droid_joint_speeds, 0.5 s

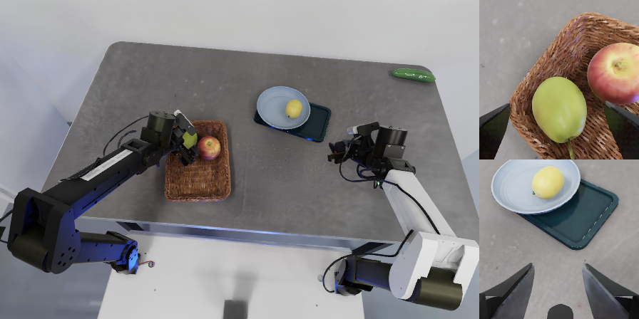R joints -6 76 48 -15 -26 -17, 373 -272 136, 68 36 -64, 39 -92 -10, 41. L joints -18 77 46 -13 -3 31, 362 198 123, 68 -17 -72, -59 -72 -38, 82. Camera -91 1 848, 47 2 -88, 9 -100 2

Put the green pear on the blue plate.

[0.00, 0.00, 0.00, 0.00, 0.00, 0.00, 0.50, 0.12, 0.36, -0.28, 0.79, 0.14, 0.05, 0.01]
